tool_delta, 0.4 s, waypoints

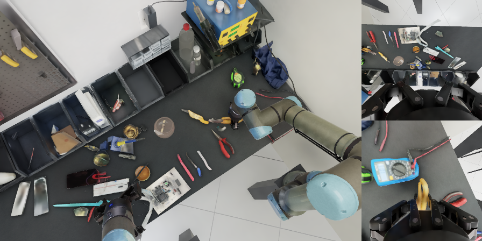R 251 1240 365, 1 100 1, 6 1 -100, 33. L -204 873 14, -24 87 42, -84 2 -54, 87. Camera 1305, 0 96 28, 100 0 0

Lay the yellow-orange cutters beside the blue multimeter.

R529530507501499560468
